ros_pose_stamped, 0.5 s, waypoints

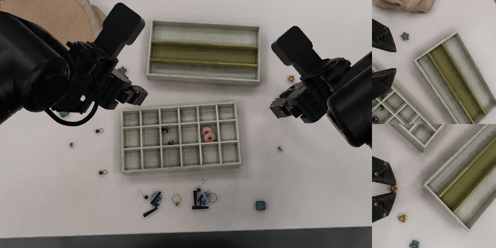R 448 -200 17, 26 22 -94, 64 -76 0, 14. L 476 95 64, 28 -25 -93, -64 -77 1, 29. Camera 157 3 943, 26 -1 -97, -4 -100 0
right_pose: {position: {x: 0.4480, y: -0.1995, z: 0.0165}, orientation: {x: -0.926, y: -0.338, z: -0.160, w: 0.059}}
right_gripper: {position: 0.0137}
left_pose: {position: {x: 0.4756, y: 0.0948, z: 0.0637}, orientation: {x: 0.923, y: -0.335, z: 0.176, w: 0.070}}
left_gripper: {position: 0.0289}

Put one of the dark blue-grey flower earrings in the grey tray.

right_pose: {position: {x: 0.4484, y: -0.1995, z: 0.0311}, orientation: {x: -0.925, y: -0.338, z: -0.165, w: 0.061}}
right_gripper: {position: 0.0028}
left_pose: {position: {x: 0.5016, y: 0.1288, z: 0.0530}, orientation: {x: 0.926, y: -0.333, z: 0.166, w: 0.061}}
left_gripper: {position: 0.0294}
